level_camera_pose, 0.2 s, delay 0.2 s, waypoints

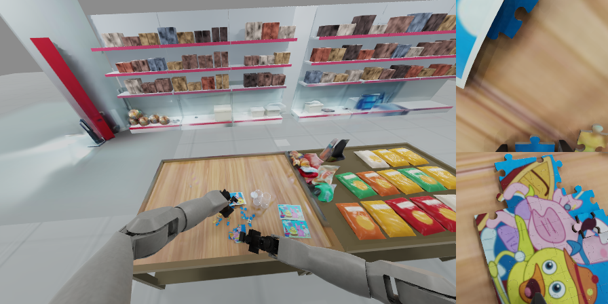R 64 910 296, -57 74 37, 27 -26 93, 0. L -51 914 443, 1 100 1, 69 0 -73, 27. Base. Camera 926, -2 64 77, 100 4 0
R516728324443574537527474593000 L487728361501600501569500427027 B500500500

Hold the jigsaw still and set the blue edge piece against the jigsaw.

R516727324444574537527474593000 L487729360501600501569500427027
